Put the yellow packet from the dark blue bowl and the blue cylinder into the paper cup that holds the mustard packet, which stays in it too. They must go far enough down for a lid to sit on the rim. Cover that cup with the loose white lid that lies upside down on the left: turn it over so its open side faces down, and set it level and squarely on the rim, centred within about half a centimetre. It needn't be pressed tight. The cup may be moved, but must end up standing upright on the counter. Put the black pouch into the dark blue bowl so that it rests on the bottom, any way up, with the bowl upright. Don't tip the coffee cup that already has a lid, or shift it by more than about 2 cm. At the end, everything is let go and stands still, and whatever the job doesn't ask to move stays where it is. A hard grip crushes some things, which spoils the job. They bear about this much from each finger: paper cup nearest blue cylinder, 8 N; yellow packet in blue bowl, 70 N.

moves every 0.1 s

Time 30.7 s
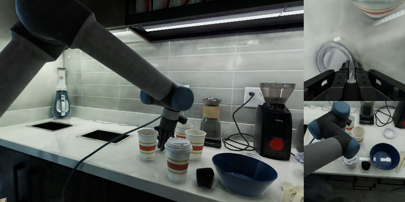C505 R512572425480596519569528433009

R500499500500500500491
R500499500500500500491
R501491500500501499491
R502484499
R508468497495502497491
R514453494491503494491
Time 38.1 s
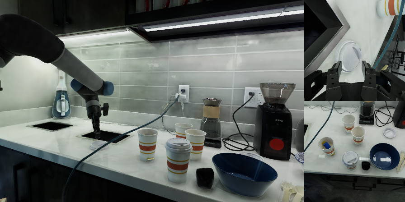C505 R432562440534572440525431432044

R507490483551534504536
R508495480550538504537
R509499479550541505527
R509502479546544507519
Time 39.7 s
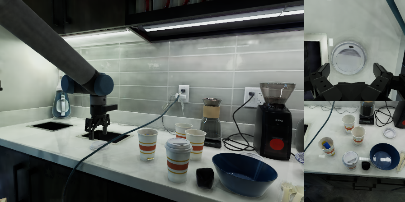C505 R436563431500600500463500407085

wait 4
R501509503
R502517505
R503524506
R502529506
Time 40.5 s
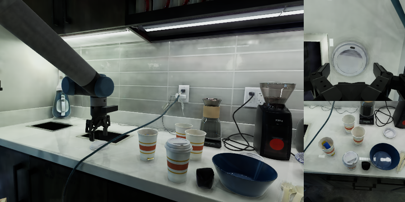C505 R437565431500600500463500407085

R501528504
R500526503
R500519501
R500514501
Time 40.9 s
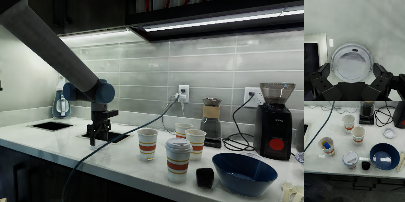C505 R437571432500600500463500407085

R499509500
R499506500
R499504500499500500479
R499504500499500500479
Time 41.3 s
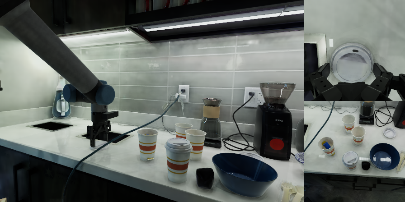C505 R437572432500600500463500407085

R499503500499500500479
R500502500
R500501500500500500487
R500498499500500500491
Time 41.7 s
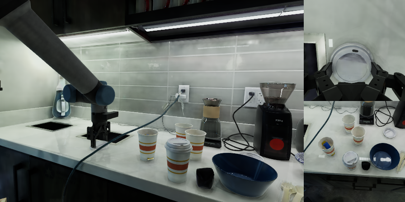C505 R437572432500600500463500407073

R500498499500500500491
R500498499500500500491
R500498499
R500498499
R502487498
R504476497
R516455492
R528437488
R542427482
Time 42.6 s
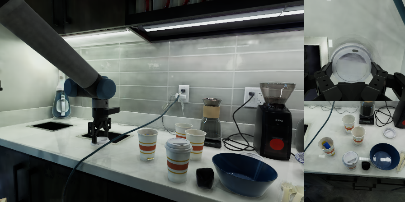C505 R440565431500600499463499407073

R551422478
R562429473
R571437469
R577448466
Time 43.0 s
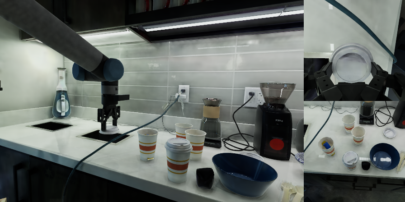C505 R453549425499600499463499407073

R581457464
R576465466
R569471469
R554477475
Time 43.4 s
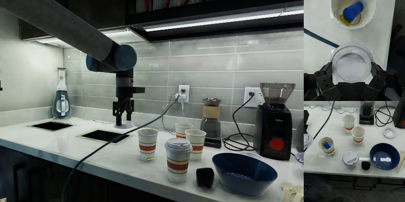C505 R471541417500600499463499407073

R541483481
R527488488
R516492493
R509494496
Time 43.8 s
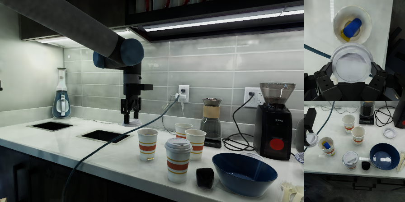C505 R479538414500600499463499407073

R505496498
R503497498
R503497499
R502497499
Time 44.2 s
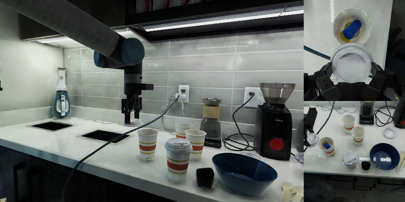C505 R479538413500600499463499407073

R502497500
R501498500
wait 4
R505500498
R512500495
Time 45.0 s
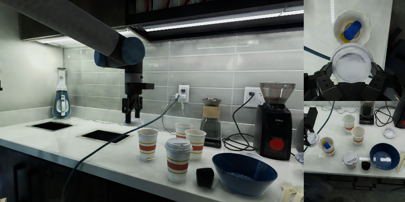C505 R480537413500600500463500407073

R524501490
R535502485
R542504482
R546506480
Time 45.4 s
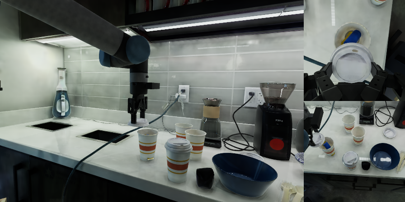C505 R487537410500600500463500407073

R539510483
R531514487
R521517491
R512519495
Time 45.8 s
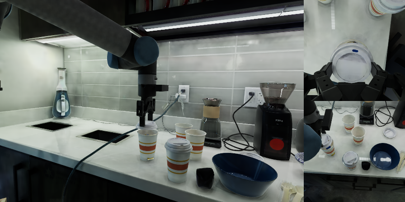C505 R495539407500600500463500407073

R507518498
R503517499
R501516499
R500515499
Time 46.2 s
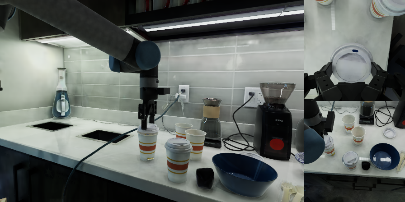C505 R497542407501600500463500407073

R499513499
R499510499
R499508499
R499507499
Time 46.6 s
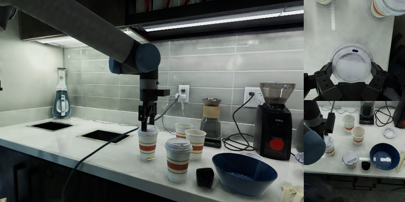C505 R497543407501600500463500407073

R499506500
R499506500
R499505500
R499504500
R499503500
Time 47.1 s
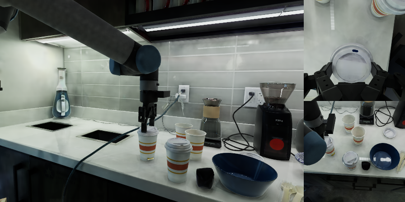C505 R497544406500600500463500407073

hold
hold
hold
hold
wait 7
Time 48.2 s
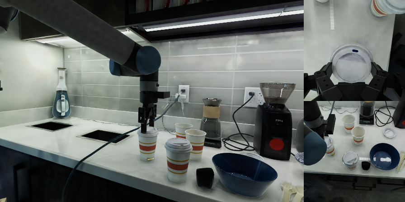C505 R497545406500600500463500407073

R500498500500500500514
R500498500500500500512
R500493500500500500512
R501487500500500500512
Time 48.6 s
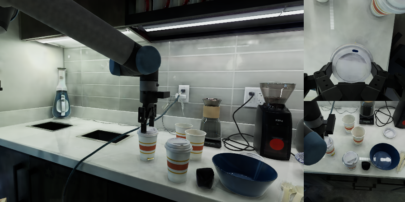C505 R496545406500600500463499407080

R496477502500500500510
R492467504
R490466505
R489467505
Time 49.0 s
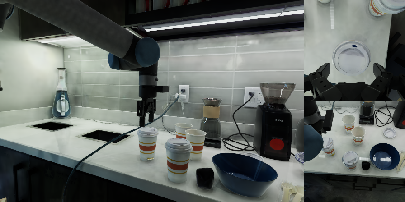C505 R495539407500600499463499407085

R491475504
R494483502
R497490501
R499494501
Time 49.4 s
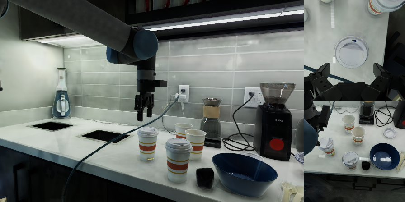C505 R493534408499600499463499407085

R500497501
R500498501
hold
hold
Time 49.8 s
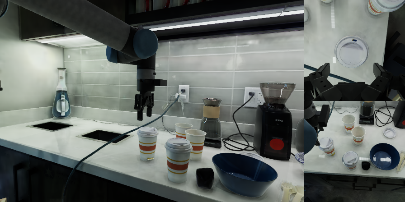C505 R493533408500600500463499407085

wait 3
R506500494500499500500
R513499488500498500500
R530498472500495500493
R545498457500492500493
R559499444500490500493
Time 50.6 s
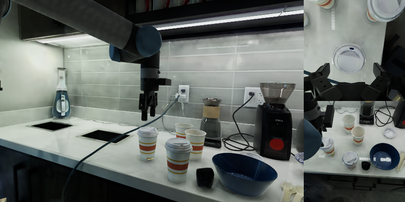C505 R499533403500600500466500406083

R569502434500488500490
R575508429500487501500
R577513426500486501500
R578519425500486501500
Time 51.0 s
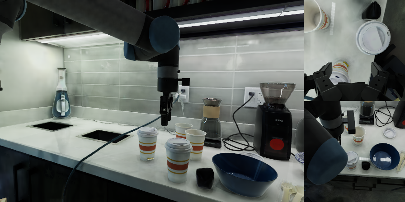C505 R516533387500600500476500403075

R578524425500486501500
R574528429500487501500
R570530433500488501500
R557527445500490501500
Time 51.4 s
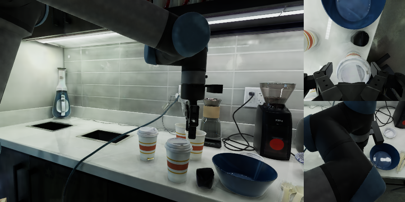C505 R534538371500600500487500401075

R545523456500492501500
R530517471500495500500
R518512482500497500500
R510508490
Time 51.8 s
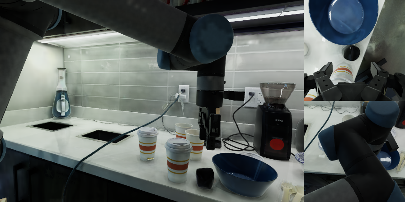C505 R542542363500600500493500400075

R505506494
R503505497
R502504498
R501503499
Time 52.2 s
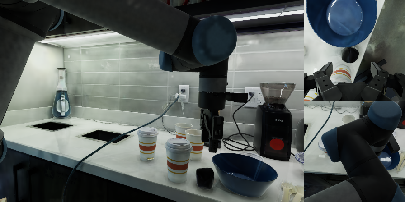C505 R543543362500600500493500400075

hold
hold
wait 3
R498508502
R497517503
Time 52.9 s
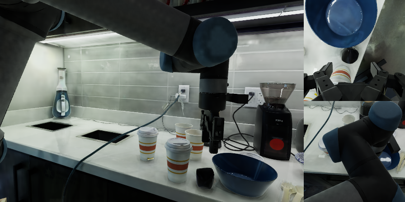C505 R544544361500600500493500400075

R496533505
R495547506
R495554505
R495556504
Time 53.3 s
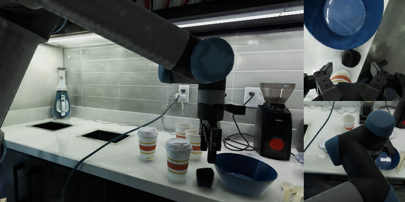C505 R543553363500600500493500400075

R496554503
R497552502
R497543502
R497536501
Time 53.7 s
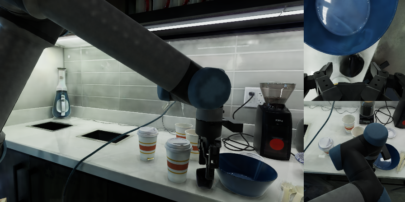C505 R543564363500600500493500400075

R497525501
R497516501
R497510501
R498506501
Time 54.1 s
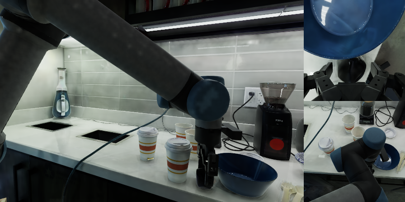C505 R543569363500600500493500400075

R498503501500500501460
R499501500500500501460
R499500500500500500460
hold
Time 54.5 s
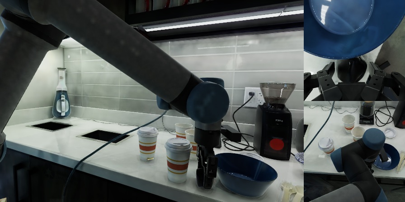C505 R542570363499600500493500400060

R500499500500500500460
R500498500500500500460
R500498500500500500460
R500498500500500500460
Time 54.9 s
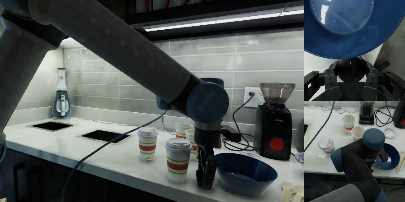C505 R542570363499600500493500400049

R500498500500500500460
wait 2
R501498500
R498491498
R495483495
R496467494
R497452493
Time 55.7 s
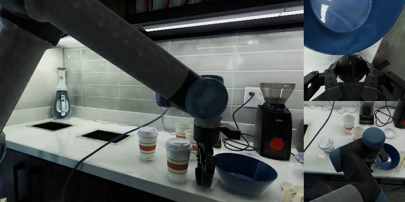C505 R541567363499600500493500400049

R502442493
R507434494
R523445497
R538457500
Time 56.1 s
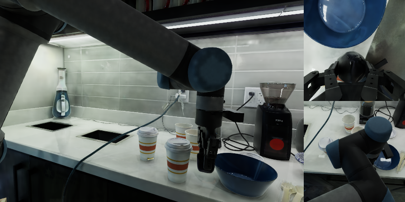C505 R542554362498600500493500400049

R554475504
R566490507
R568506508
R567518508
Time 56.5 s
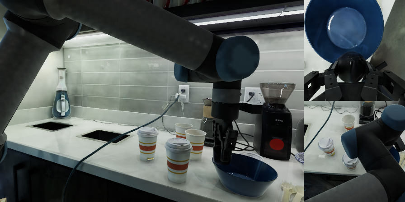C505 R556551363499600500493500400049

R557532507
R549543506
R538546504
R531546503
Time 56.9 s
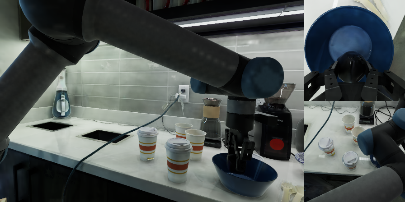C505 R568560365499600500493500400049

R521537502
R514529501
R509519500
R506511499
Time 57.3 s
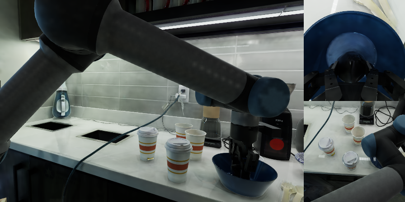C505 R571567366499600500493500400049

R504505499
R503502499
R502500499
R502499499
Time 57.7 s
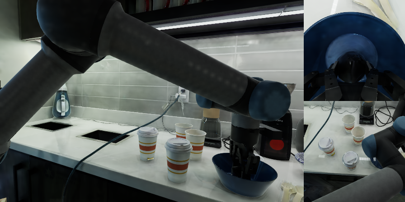C505 R572569366499600500493500400048

hold
R501499500500500500516
R500499500500500500516
R499493500500500500516
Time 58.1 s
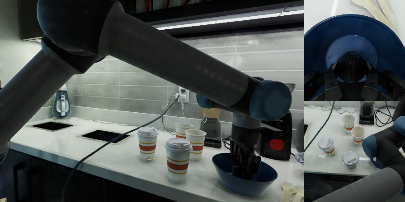C505 R572568366499600500493500400048

R499486500500500500516
R499470500500500500516
R499455500
R497436500
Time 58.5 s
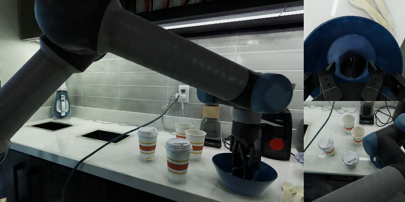C505 R572564366499600500493500400064

R494422499
R482417498
R471415496
R468428496
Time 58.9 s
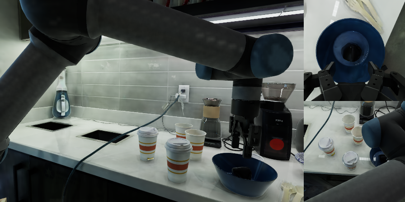C505 R569546365499600500493500400064

R468441496
R476460497
R483475498
R490486499
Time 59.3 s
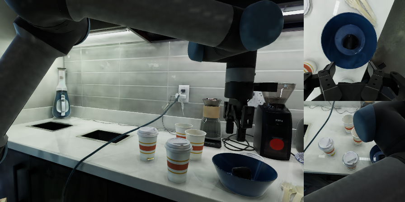C505 R564535364499600500493500400064

R494492499
R496495500
R497496500
R497497500
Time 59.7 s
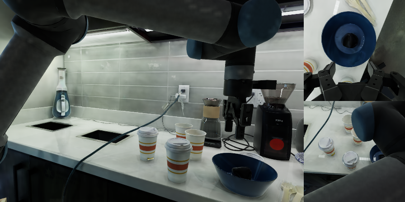C505 R563534364499600500493500400064

R498498500
hold
hold
hold
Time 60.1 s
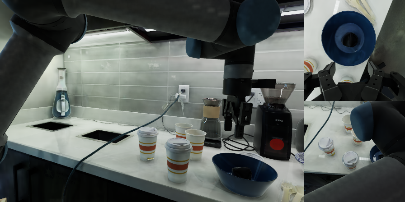C505 R562533364499600500493500400064

hold
hold
hold
hold
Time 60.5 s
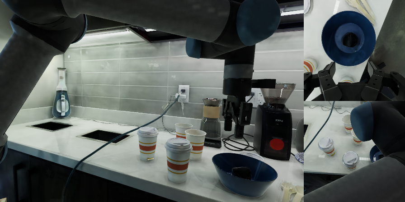C505 R562533364499600500493500400064

hold
hold
hold
hold
